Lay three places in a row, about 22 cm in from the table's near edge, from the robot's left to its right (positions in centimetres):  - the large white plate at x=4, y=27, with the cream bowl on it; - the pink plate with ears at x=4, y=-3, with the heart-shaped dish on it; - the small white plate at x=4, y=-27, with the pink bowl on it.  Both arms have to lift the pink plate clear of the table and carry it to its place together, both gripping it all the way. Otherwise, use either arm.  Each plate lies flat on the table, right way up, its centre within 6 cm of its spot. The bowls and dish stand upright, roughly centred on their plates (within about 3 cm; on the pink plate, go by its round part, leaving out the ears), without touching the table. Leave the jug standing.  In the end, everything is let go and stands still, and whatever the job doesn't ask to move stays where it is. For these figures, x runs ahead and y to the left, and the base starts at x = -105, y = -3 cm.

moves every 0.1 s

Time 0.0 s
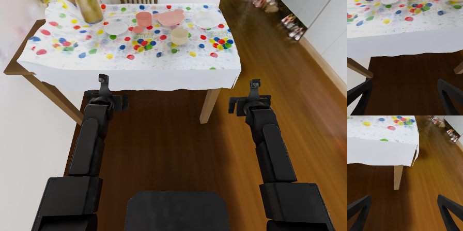C559 R569630351509553585599487498099e575607233 L433627354491552585599514502099e428606236

R505501497497500505495 L504501496499503500500 B500500497
R509500494495500510495 L507500493498505500500
R522497489492501516486 L511502486495509500500
R531495485490501521489 L515501481494512500500
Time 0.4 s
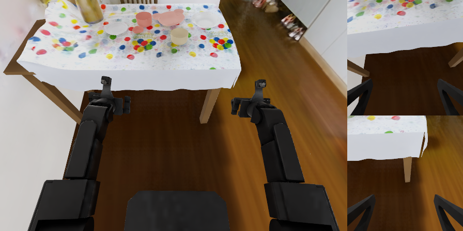C559 R570632347495563578600508501085e577606232 L437629350499558582599512493099e426606234

R539494484489502521483 L519500477494515501500
R538496483488502522489 L522500475493516500500
R536497484487502523483 L523501474492517501500
R537499485486503523490 L522500475493517501500
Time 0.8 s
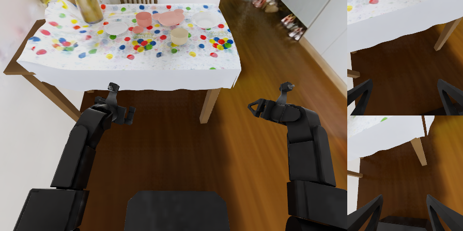C559 R580632338471572563591542495062e584604231 L446631340517568572595510469099e420604230

R537497488487503523483 L523500474493518500500
R536495490488502523489 L523502473492517500500
R537497488488502523483 L520502476493516501500
R537498487487503524489 L520501478493515500500
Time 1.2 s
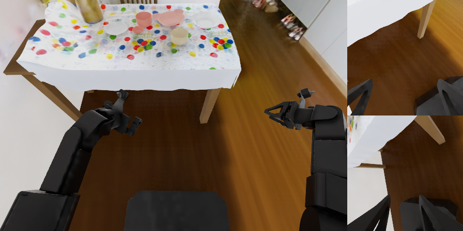C559 R591631331445568549571569484039e592600233 L455633330532576557585504447099e414602228

R533498489488503521486e535481506 L516501481494512500500
R529498492489503519492e538478505 L514500485496510500500
R524502491490500511492 L511499490498508500500
R515502496494501509500 L507498493499506500500
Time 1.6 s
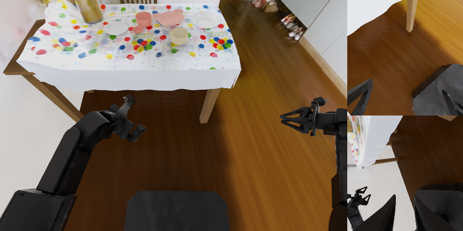C559 R601631326431560541553580471025e602594234 L460634324539579547577500437099e412600229

R504498502499500505500e511492504 L504497497500503500500
R503497504e509493502 L502497500
R505497502 L501497501
R504498502 L501497501
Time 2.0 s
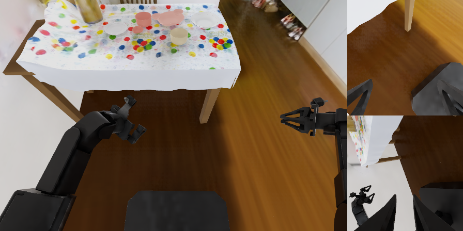C559 R600631327429558540550582470025e604593235 L460634323539580546577499436099e411600229

R502499502 L501497501
R502499501 L501497501
R502498501 L500498501
R502498501
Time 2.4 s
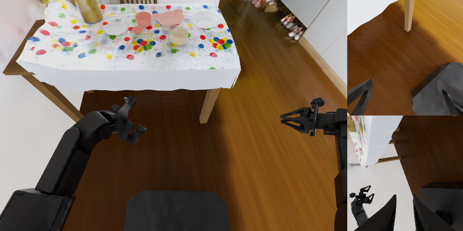C559 R601631327429558540550581470025e604593235 L460633323539579546576500435099e411600229

R501499501
hold
B505500500
B510501500
B515502500
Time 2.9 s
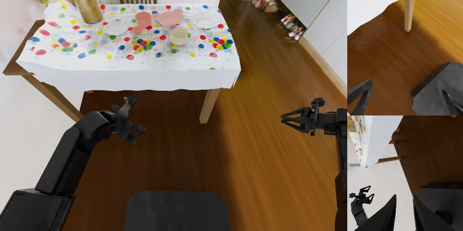C559 R601631327429558540550581470025e605593235 L460633323539579546576500435099e411600230

B518502500
B520503500
B520503500
B520504500
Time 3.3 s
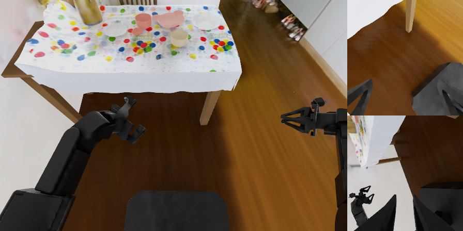C560 R607632324430558541550581470025e610593232 L466634321540579546576500435099e416601228

B520504500
B520504500
B520503500
B520503500
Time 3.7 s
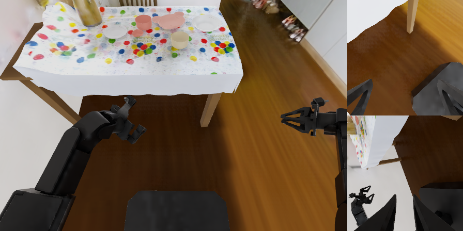C560 R602634326429558540550581470025e606596234 L461636322539579546576500435099e412603228

B520503500
B520503500
B520504500
B520504500
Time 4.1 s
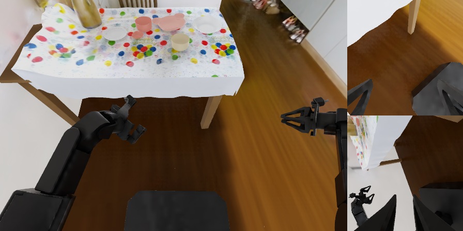C560 R607629324429558541550581470025e610591232 L466632320540579546576500435099e416599227

B520504500
B520504500
B520503500
B520503500
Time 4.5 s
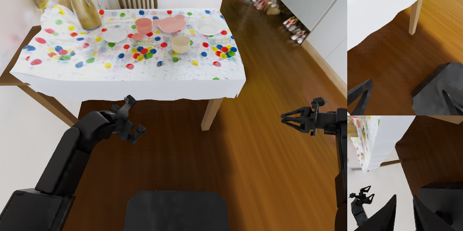C559 R602632322430558541550581470025e605594230 L461635319540579546576500435099e411602226

B520503500
B520503500
B520504500
B520504500
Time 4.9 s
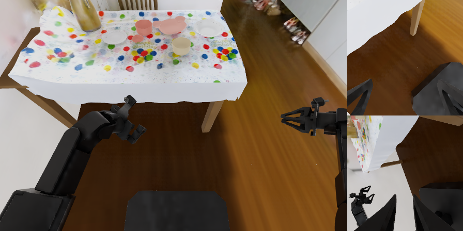C560 R611631321429558541550581470025e615592229 L470633317540579546576500435099e421600224

B520504500
B520504500
B520503500
B520503500
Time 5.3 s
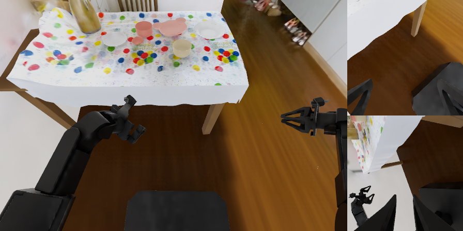C560 R604631324430558541550581470025e607593231 L463634321540579546576500434099e413600228

B520503500
B520503500
B520504500
B520504500
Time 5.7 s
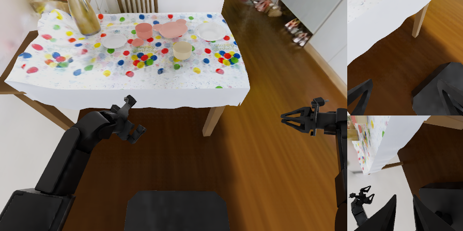C560 R606631323430558541550581470025e609593230 L465634320540579546576500435099e415601226

B520504500
B520504500
B520503500
B520503500
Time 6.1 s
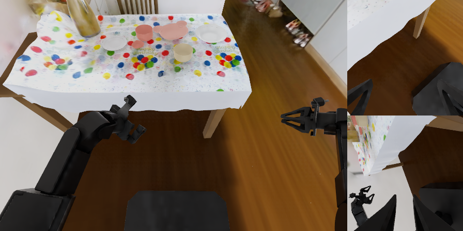C560 R607631325430558541550581470025e610593232 L466634322540579546576500435099e416601228

B520503500
B520503500
B520504500
B520504500
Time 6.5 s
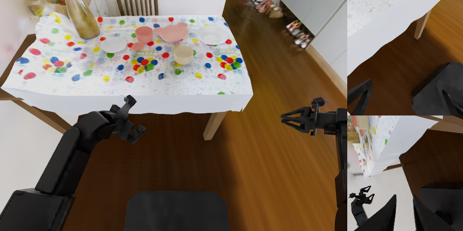C560 R606634322429558540550581471025e610595230 L465636318539579546576500436099e417603224

B520504500
B521504500
B521503500
B521503500
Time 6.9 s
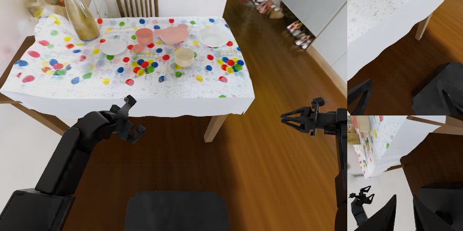C560 R604631322430558541550581470025e606593230 L463634320540579546575500434099e412601227

B520503500
B520504500
B520504500
B520504500
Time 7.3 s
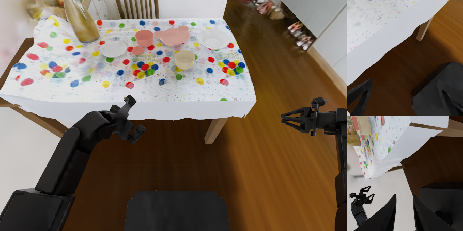C560 R606631325430558541550581470025e609593233 L466633322540579546576500435099e416600228

B520504500
B520503500
B520503500
B520503501
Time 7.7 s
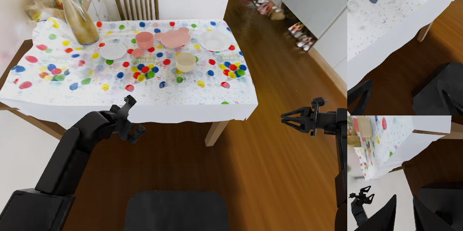C560 R605628321429558540550581471025e610590228 L464631316539579546577500436099e416598221

B520503500
B520504500
B520504500
B520504500
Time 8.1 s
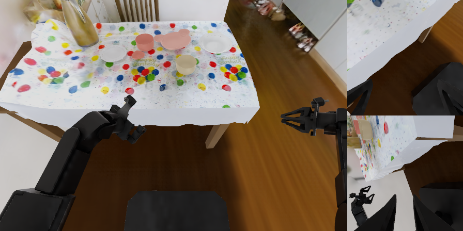C560 R605636325429558541550581470025e608598232 L464638321540579546576500435099e415605227

B520504500
B520503500
B520503500
B520503500
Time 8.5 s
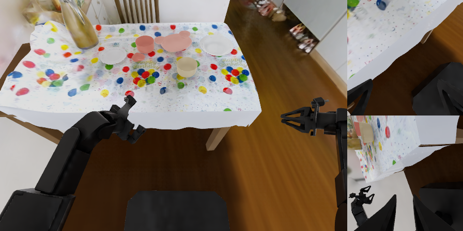C559 R602633326430558541550581470025e605595234 L462636323540579546576500435099e412603229

B520503500
B520504500
B520504500
B520504500
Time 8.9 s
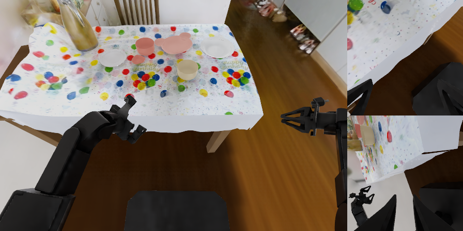C560 R608632321429558541550581470025e611594228 L467635317540579546576500435099e417601223

B520504500
B520503500
B520503501
B520503501
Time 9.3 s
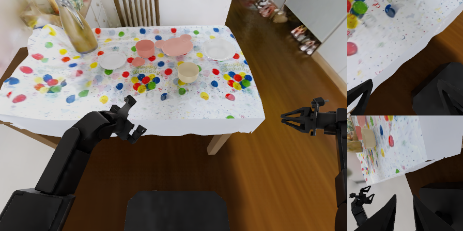C561 R607633321430558541550581470025e609595229 L466636319540579546575500434099e415603226

B521503500
B521504500
B520504500
B520504500
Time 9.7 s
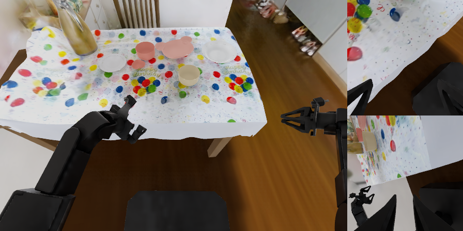C560 R605634325429558540550581470025e609596233 L464637321539579546576500435099e415604227

B520504500
B520503500
B520503500
B520503500
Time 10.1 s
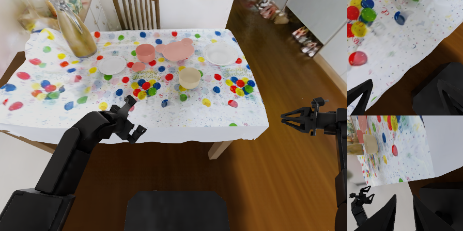C560 R605629323429558541550581470025e608591231 L464632319540579546576500435099e414599226

B520503500
B520504500
B520504500
B520504500
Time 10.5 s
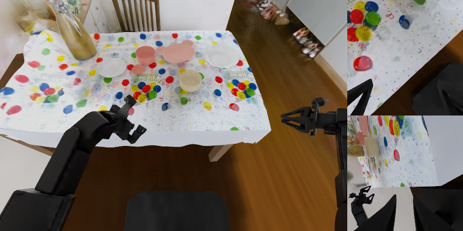C560 R607631326430558541550581470025e610593234 L466634323540579546576500435099e416600229

B520504500
B520503500
B520503500
B520503500
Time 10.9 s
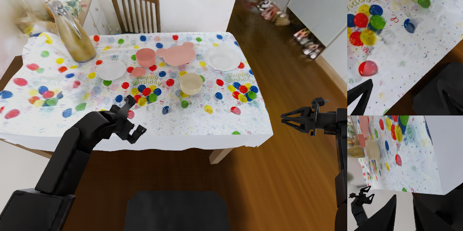C559 R605635327430558541550581470025e607597234 L464637324540579546576500434099e414604231

B520503500
B520504500
B520504500
B520504500
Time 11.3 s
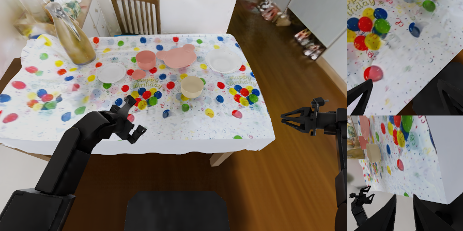C560 R604632324429558540550581470025e608594232 L463634320539579546576500435099e414601226

B520504500
B520503500
B520503500
B520503500
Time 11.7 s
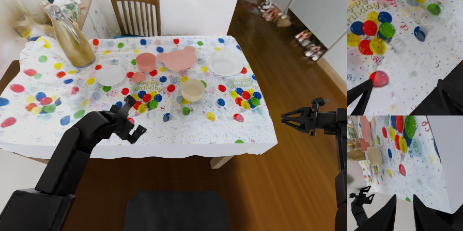C560 R603634327429558539550581471025e607596234 L462637321539579547577500436099e414603226

B521504500
B521504500
B521504500
B520504501
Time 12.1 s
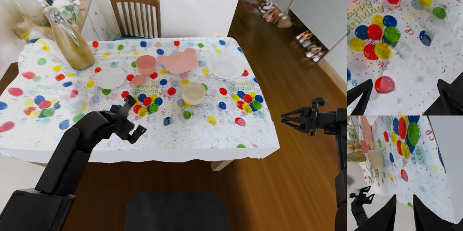C560 R603630324429558540550581471025e607592232 L462633320539579546576500435099e414599226

B520503501
B520503500
B520503500
B520503500
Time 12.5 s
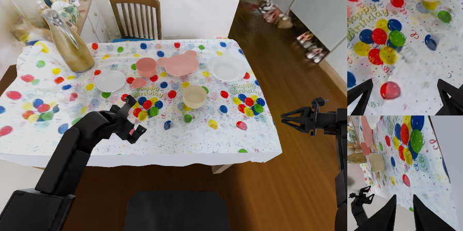C559 R605630327429558540550581471025e609591234 L465632322539579546576500435099e416599228

B520504500
B520504500
B520504500
B520504500
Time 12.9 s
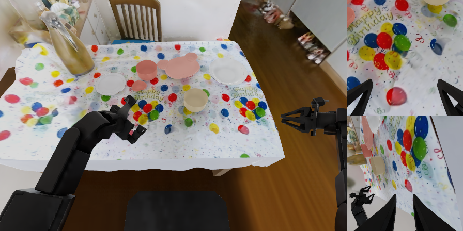C559 R603631324430558541550581470025e605592232 L462633322540579545575500434099e412600229

B520503500
B520503500
B520503500
B520503500
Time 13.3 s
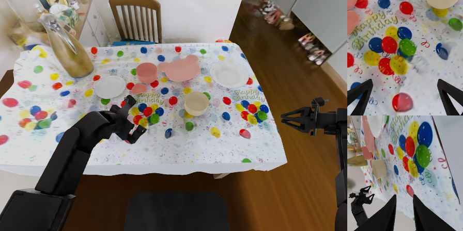C559 R601631326429558541550581470025e604593233 L460634322540579546576500435099e411600228

B520504500
B520504500
B520504500
B520504500
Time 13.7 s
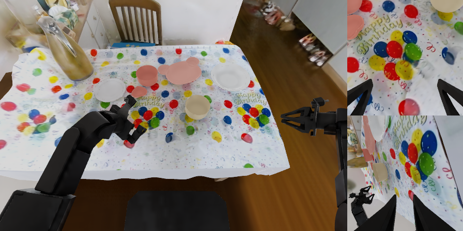C560 R604631325430558541550581470025e607593232 L463633322540579546576500434099e413600229

B520503500
B520503500
B520503500
B520503500
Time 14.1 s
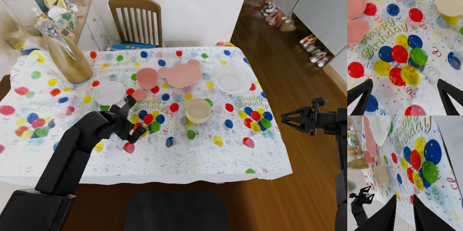C560 R605631325430558541550581470025e608593232 L464633321540579546576500435099e414600228

B520504500
B520504500
B520504500
B521504500
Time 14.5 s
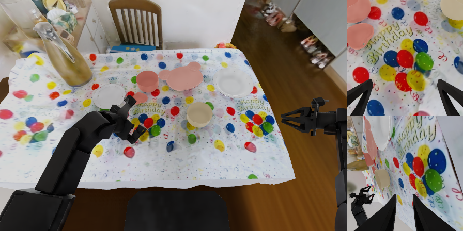C559 R602626327429558540550581470025e606588235 L461628323539579546576500435099e412595229

B521503501
B521503500
B520503500
B520504500
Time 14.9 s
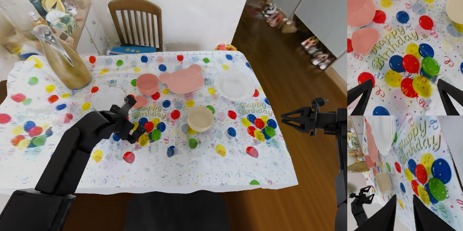C560 R605631322430558541550581470025e607593230 L464634319540579546576500434099e414600226

B520504500
B520504500
B520504500
B520503500
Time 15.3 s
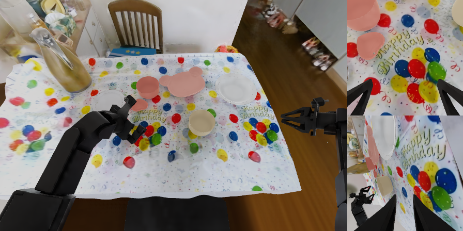C559 R607630326429558541550581470025e611592234 L466633323540579546576500435099e417599229

B520503500
B520503501
B520503500
B520504500
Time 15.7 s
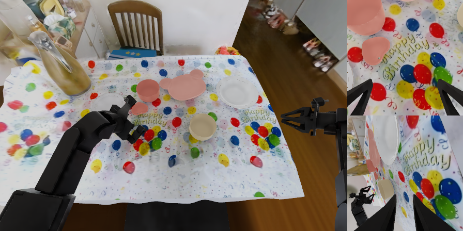C559 R605630326429558540550581471025e609592234 L465633322539579546576500435099e416600227

B520504500
B520504500
B520504500
B520503500
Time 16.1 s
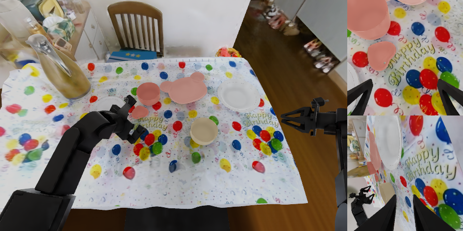C559 R607628325430558541550581470025e610590232 L466631321540579546576500435099e416597227

B520503500
B520503501
B520503500
B520504500
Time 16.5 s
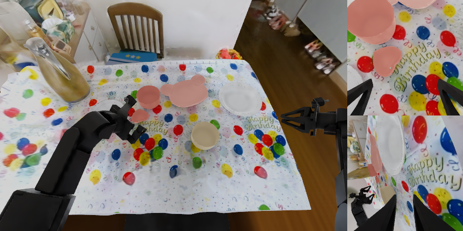C559 R605629326429558540550581471025e609591234 L464632321539579546577500436099e415599226

B520504500
B520504500
B520504500
B520503500
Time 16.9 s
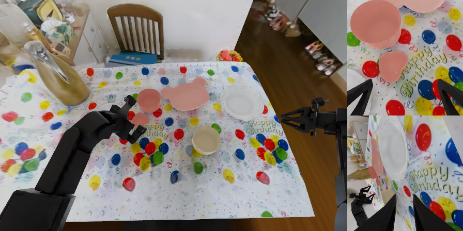C560 R602631323430558541550581470025e605593231 L461634320540579546576500435099e411600226

B520503500
B520503500
B515503500
B511502500
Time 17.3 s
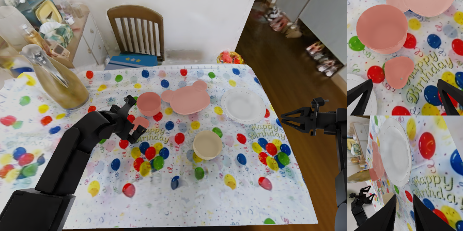C559 R606628319429558541550581470025e609590227 L465631316540579546576500435099e416598222

B506502501
hold
hold
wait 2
R500506505 L502511506
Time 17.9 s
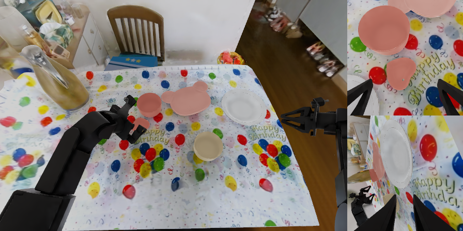C560 R605634323430558541550581470025e608596231 L464636320540579546576500435099e415603226

R499513509500501501500 L503523513
R495521513 L504530512
R491526513e508491517 L507531506497500500500
R488524509497500501500e510490513 L509520500497500499500
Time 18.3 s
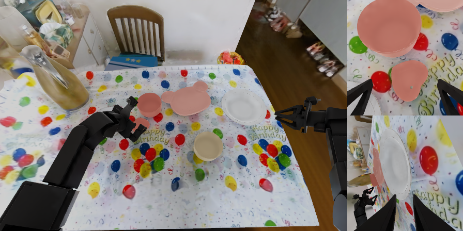C560 R602640329429556543548583471025e609594236 L463645325538579547576502435099e415603230

R492521500495498499500 L509510498
R502509500 L507502499
R501503501 L508502500
R501502500 L507502500
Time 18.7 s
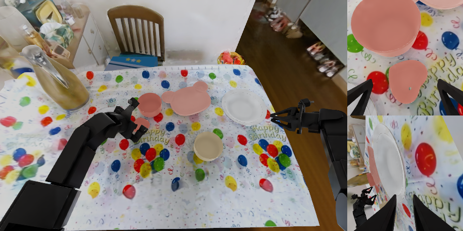C560 R602643329429557541548582469025e610593238 L464646325539580546576501435099e416604230

R501502500 L506502499
R500502500 L504501499
R501502500 L502501499
L502501500
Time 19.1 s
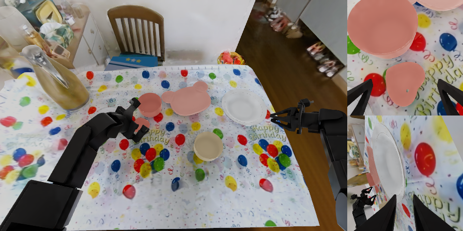C560 R602643329429557541548582469025e610593238 L465646324539580546576500435099e417604231

hold
hold
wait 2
R496502507 L503503503500499500500
R491504514501500500500 L505506506501498500500
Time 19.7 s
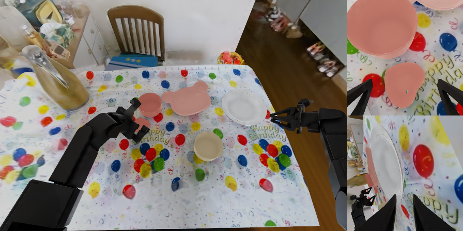C560 R602644331430558541550581469025e610593240 L466647325539579546576500435099e417604231

R485507517 L507510508
R481512514e496499516 L505513506
R476516508e495500512 L501513504
R477515504498498502500 L500512502
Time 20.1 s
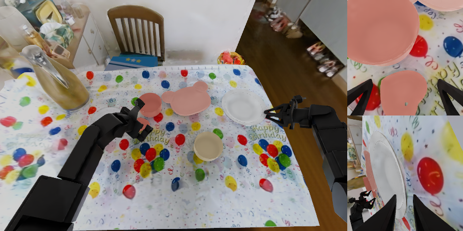C560 R599647336431559541551580470025e610591245 L468651327539579547577500436099e420605233

R484509504 L499509501
R485505505 L500505501
R488504502500500502475 L499502501500499500460
R490504500500500502475 L499501501500499500460
